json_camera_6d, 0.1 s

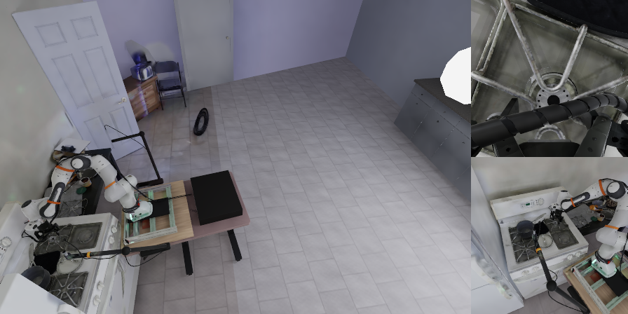R -1382 607 1867, 12 84 53, -86 36 -37, 81. Camera 1767, 0 -71 -70
{"arm": {"position": [-1.382, 0.607, 1.867], "rotation": [0.500, 0.410, -0.763, -0.857, 0.359, -0.369], "gripper": 0.081}}

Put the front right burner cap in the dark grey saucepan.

{"arm": {"position": [-1.381, 0.607, 1.867], "rotation": [0.505, 0.451, -0.736, -0.857, 0.361, -0.367], "gripper": 0.084}}
